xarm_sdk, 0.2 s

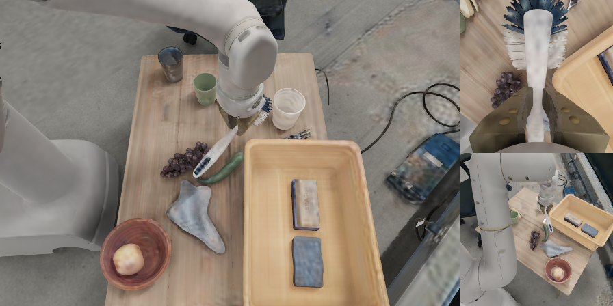R 595 -33 173, 0 0 -100, 74 -67 0, 22. Camera 549 -411 784, 3 45 -89, 100 -6 1
arm.set_servo_cartesian([594.9, -33.0, 172.7, 179.8, -0.1, 47.9])
arm.set_gripper_position(127)

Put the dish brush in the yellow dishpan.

arm.set_servo_cartesian([609.0, -67.7, 175.0, 180.2, -0.2, 53.4])
arm.set_gripper_position(0)
